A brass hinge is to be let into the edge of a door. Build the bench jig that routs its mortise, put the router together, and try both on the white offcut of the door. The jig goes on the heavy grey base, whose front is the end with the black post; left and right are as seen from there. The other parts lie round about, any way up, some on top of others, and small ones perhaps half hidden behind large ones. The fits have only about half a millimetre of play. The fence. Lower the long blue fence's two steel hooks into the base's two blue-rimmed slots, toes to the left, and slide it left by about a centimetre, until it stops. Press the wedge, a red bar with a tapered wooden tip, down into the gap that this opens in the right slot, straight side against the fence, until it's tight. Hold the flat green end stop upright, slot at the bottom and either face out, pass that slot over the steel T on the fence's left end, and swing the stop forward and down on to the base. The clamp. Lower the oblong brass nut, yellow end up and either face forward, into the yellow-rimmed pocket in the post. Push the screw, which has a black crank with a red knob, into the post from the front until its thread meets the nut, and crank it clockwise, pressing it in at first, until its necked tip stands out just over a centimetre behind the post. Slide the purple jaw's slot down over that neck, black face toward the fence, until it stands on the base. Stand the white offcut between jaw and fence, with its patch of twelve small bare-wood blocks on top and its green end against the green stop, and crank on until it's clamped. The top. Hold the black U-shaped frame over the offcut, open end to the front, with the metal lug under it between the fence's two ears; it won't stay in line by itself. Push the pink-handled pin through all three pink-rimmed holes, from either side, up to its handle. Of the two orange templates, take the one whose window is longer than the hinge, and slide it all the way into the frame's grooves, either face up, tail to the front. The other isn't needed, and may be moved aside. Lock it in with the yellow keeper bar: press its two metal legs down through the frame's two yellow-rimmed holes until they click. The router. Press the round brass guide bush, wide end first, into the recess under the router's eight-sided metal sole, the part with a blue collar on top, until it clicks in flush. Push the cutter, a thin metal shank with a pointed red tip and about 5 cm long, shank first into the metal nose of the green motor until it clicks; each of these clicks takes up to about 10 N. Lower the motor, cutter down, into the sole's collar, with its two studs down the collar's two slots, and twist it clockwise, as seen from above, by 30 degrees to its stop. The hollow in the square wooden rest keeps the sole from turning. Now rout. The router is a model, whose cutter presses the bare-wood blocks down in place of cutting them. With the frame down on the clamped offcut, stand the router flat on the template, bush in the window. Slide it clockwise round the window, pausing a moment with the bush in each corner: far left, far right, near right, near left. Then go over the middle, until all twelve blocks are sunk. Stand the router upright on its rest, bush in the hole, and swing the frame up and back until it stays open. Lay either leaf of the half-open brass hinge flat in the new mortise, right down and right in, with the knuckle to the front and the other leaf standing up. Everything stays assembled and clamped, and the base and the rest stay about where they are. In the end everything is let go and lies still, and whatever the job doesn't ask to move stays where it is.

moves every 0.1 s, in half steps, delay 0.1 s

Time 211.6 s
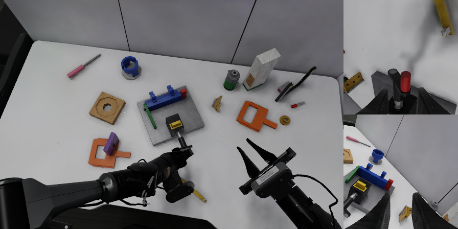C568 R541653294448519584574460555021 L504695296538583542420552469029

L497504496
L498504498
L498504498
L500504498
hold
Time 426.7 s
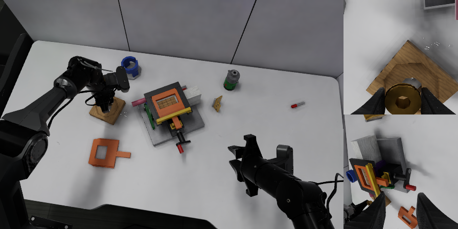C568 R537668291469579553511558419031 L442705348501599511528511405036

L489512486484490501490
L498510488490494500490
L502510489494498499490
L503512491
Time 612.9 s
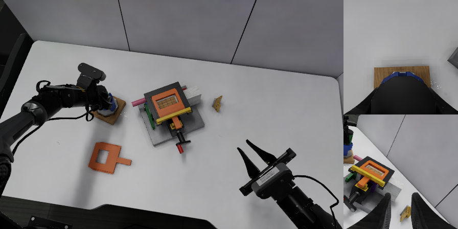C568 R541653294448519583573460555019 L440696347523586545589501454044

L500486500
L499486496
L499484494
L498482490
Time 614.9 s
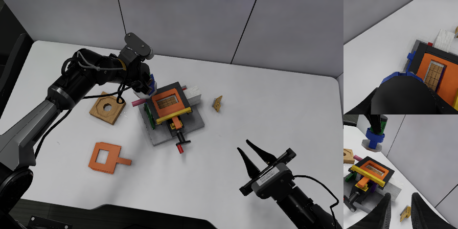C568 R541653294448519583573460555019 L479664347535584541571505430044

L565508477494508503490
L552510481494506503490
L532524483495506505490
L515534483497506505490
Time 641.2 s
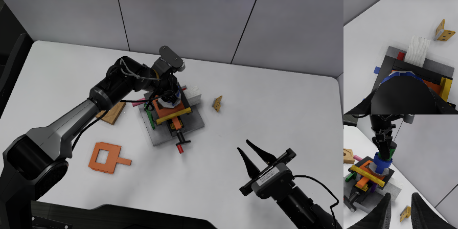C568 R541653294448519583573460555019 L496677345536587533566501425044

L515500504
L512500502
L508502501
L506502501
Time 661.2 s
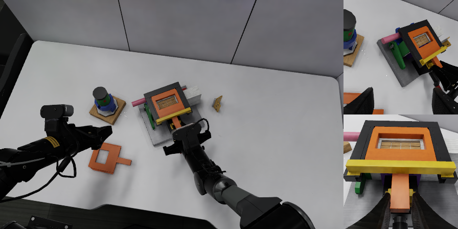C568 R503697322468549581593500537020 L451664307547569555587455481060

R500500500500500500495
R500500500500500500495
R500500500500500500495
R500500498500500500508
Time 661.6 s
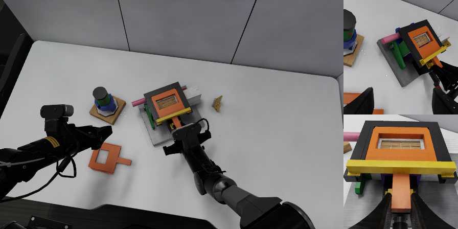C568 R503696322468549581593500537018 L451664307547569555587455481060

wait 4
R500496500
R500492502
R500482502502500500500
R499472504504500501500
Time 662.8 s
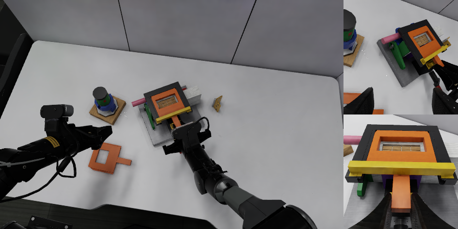C568 R502694322468550581593500537018 L451664307547569555587455481060

R488412537515500506500
R485410543517502507500
R482412550517502507500
R481418554517502505500
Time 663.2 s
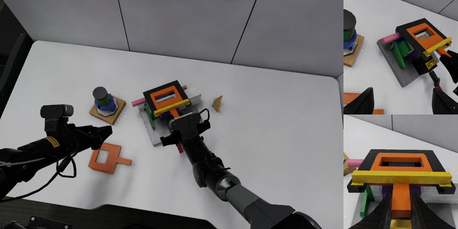C568 R500684327466545583593500537018 L451664307547569555587455481060

R481426554515500506500
R481436556515500504500
R479446558513500504500
R478452561513500504500
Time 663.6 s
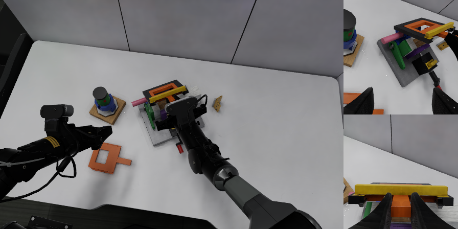C568 R497673336465537586593500537018 L451664307547569555587455481060

R478462561511500504500
R479470558509500505500
R486480539507500503500
R487486533506500501500
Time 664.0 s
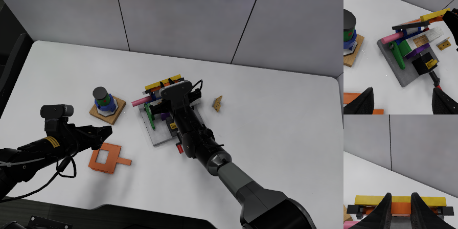C568 R493668345465531588593501537018 L451664307547569555587455481060

R487488533
R489488530506500501500
R491492528
R492492524
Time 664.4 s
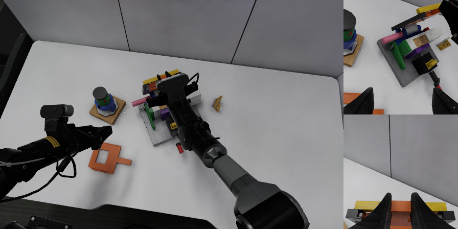C568 R491667350464528589593500537018 L451664307547569555587455481060

R493494521504500501500
R495494519
R496494515
R496496515
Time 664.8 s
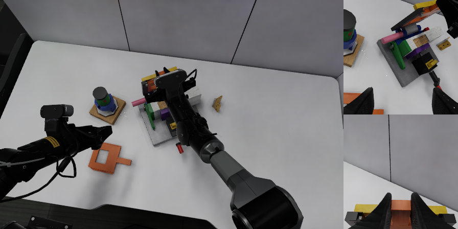C568 R490667353464527589593500537018 L451664307547569555587455481060

R497496517502500502500
R496496515
R498496511
R501496506
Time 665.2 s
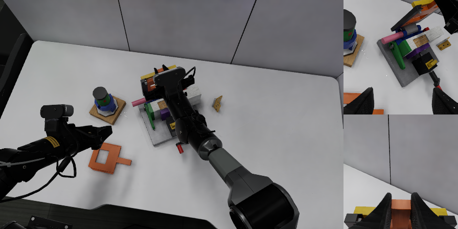C568 R489667355464526590593500537018 L451664307547569555587455481060

R501496504
R500496502
R500496502
R502496502
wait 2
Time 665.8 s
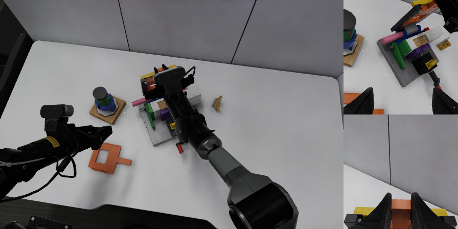C568 R489667356464526590593500537018 L451664307547569555587455481060

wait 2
R500500500
hold
R500500500500500500514
R500502500500500500512
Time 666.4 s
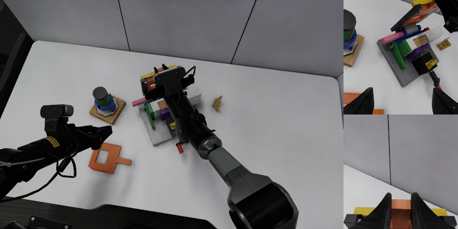C568 R489666356464526590593501537021 L451664307547569555587455481060

R500502500500500500506
hold
hold
hold
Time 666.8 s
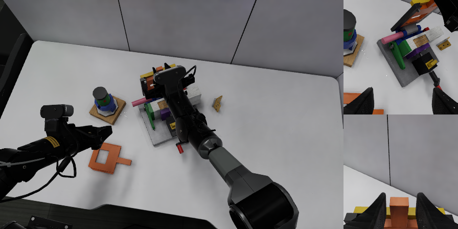C568 R489666356464526590593501537029 L451664307547569555587455481060

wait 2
R504498485
R506496475
R509492470
R508488476
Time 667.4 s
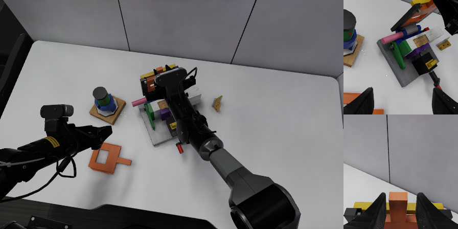C568 R490667354464527590593501537029 L451664307547569555587455481060

R504486477
R502488477
R502490477
R502490477
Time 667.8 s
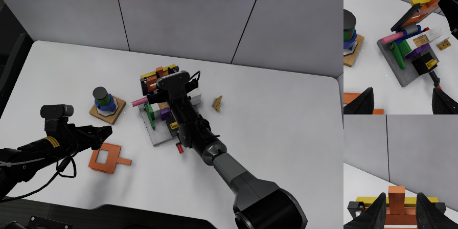C568 R492666351465526590593501536029 L451664307547569555587455481060

R504490477
R502490477
R501492484
R498492488
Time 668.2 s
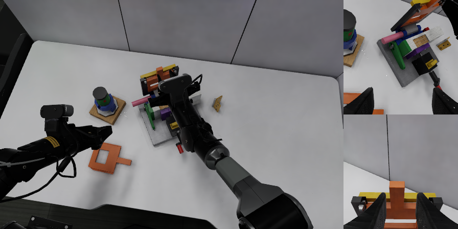C568 R493665349465526590593501536029 L451664307547569555587455481060

R496494490
R497494492
R497494492
R499494492
R499496494
R499498496
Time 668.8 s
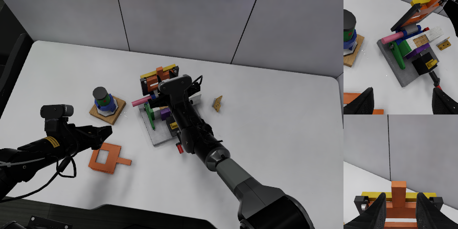C568 R492664348464526590593501537029 L451664307547569555587455481060

hold
hold
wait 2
R529502505503500495495
R559504512507502491495
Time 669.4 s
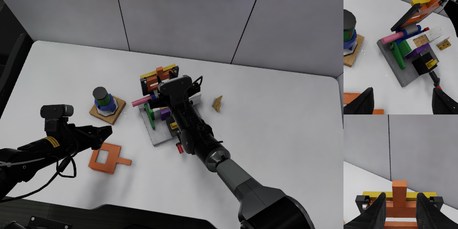C568 R492664348464526590593500537028 L451664307547569555587455481060

R582506519508504488495
R570504519507504491495
R569508513505502491495
R574510506504500489495
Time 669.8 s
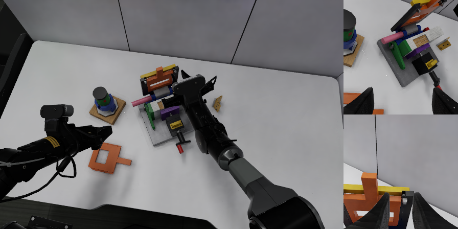C568 R503665350466525591593494536021 L451664307547569555587455481060

R584514502506498489495
R563510503505498491495
R562514498503496491495
R567520491501496492500
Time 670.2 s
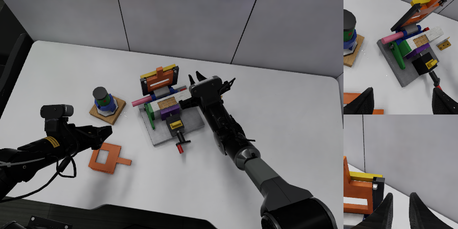C568 R514667350467524591592488537015 L451664307547569555587455481060

R577526485498494490500
R577544485492494491500
R568556484489492494500
R560566484487492494500
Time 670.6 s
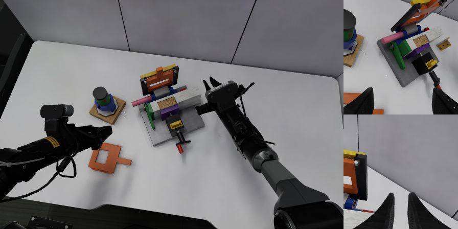C568 R526672347465528589590484541013 L451664307547569555587455481060

R551578487483492497500
R543592491480494499500
R539600491476494502500
R527572493482496503500
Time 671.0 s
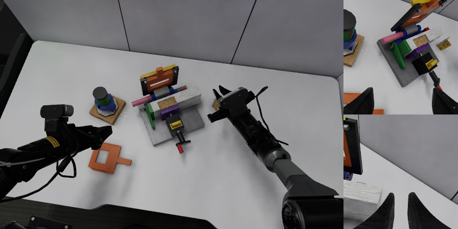C568 R533682345461535585587485546013 L451664307547569555587455481060

R527568489484496503500
R526566487484496503500
R526568487482498503500
R522560488484500503500
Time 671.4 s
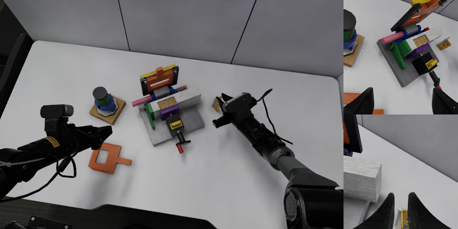C568 R537692343458541581586490550013 L451664307547569555587455481060

R518552489487500504500
R518544489488500504500
R518542489488500504500
R516540489490500502500
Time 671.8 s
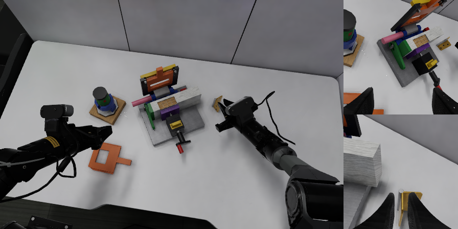C568 R539698342456545578586495551013 L451664307547569555587455481060

R515536491490500502500
R513534492490500502500
R513532492492500501500
R513532494492500501500
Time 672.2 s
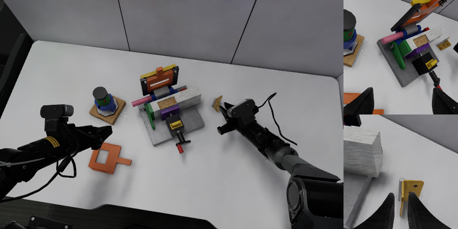C568 R540701340455547576585497553013 L451664307547569555587455481060

R513528496492502501500
R512524496494502501500
R510518498
R508516501
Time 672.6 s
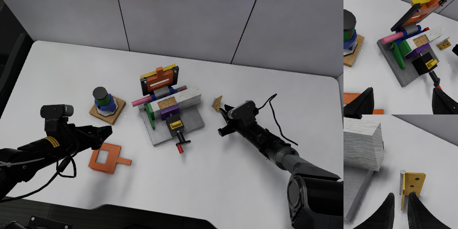C568 R541703339454548574584498554013 L451664307547569555587455481060

R508514501
R508514501
R508512501
R506506501
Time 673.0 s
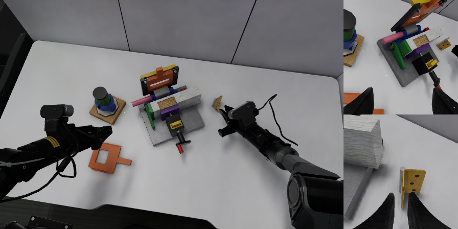C568 R541704339454549574585499553013 L451664307547569555587455481060

R504502501
hold
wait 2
R492506513
R484512525
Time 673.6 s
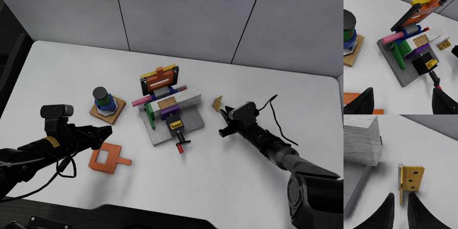C568 R542705339454549574585500553013 L451664307547569555587455481060

R486512523
R483512521
R485510521
R485510521
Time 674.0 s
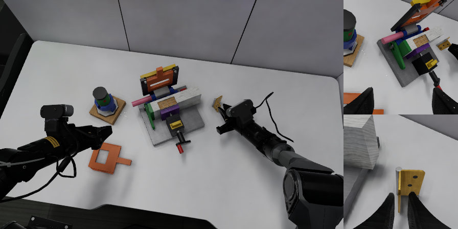C568 R540708343454549574585500552013 L451664307547569555587455481060

R487508518
R490506514
R490506512500502500500
R488506514
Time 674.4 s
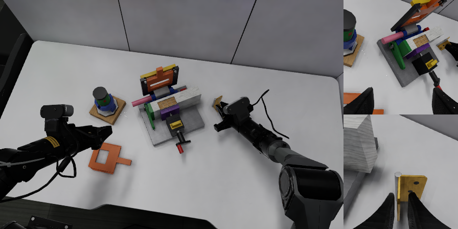C568 R539709345454549574585500553013 L451664307547569555587455481060

R490506512
R491504510
R493502507
R493500505
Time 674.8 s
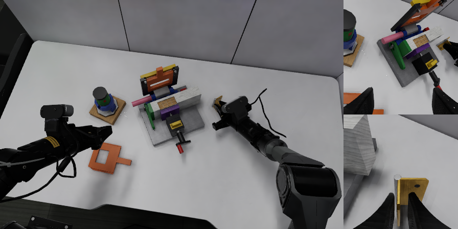C568 R538710347455549575586501552013 L451664307547569555587455481060

R495500505
R496500503
R496500503
R496498503
R496498503
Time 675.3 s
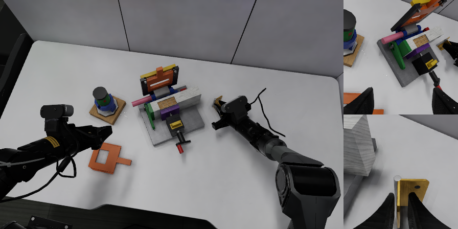C568 R538710347455549575586500552013 L451664307547569555587455481060

hold
R498500500502500500488
R500500500502500500487
hold
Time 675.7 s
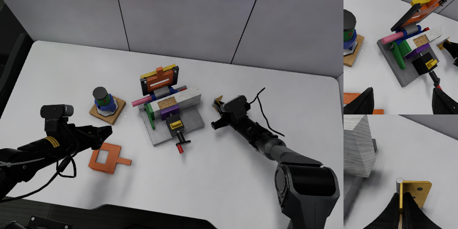C568 R537710347455549575586500552003 L451664307547569555587455481060

hold
hold
hold
hold
hold
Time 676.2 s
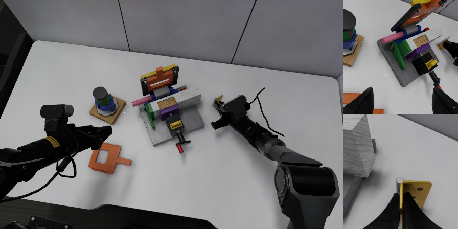C568 R537710347455549575586499552003 L451664307547569555587455481060

hold
R500478502 L490502516512504510467
R503456504500502500498 L483502531524508522467
R517446515497518505498 L479500544534512531481
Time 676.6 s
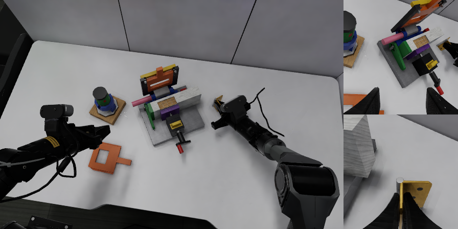C568 R537710347455549575586500551003 L451664307547568557588457479038

R529440528495530507498 L478500548534514535500
R538448534492540512498 L480500548535516537500
R541454536490544516498 L483498545532518535500
R540454534491546518498 L485494545534518535500
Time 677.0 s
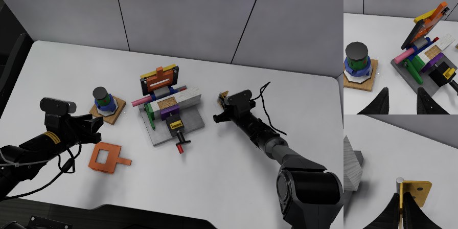C568 R542705350465552578592505538003 L447662314540563566591478466028

R538454530491546520498 L487492545535518537500
R535454525490544522498 L489490544534518535500
R532456521490544522498 L493490544532518535500
R527456516490542524498 L497488541532520535500
